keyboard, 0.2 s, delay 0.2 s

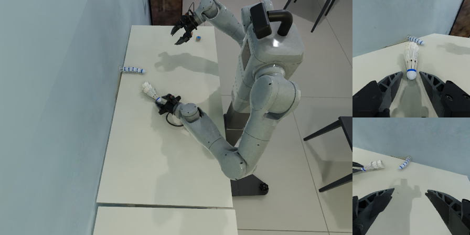R -8 850 1028, -77 59 -26, -33 -2 94, 79. L -91 960 658, -63 42 65, 72 1 70, 41. Camera 982, 0 87 50, 100 0 0

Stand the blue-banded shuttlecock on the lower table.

L> a2 f2 w2 x1
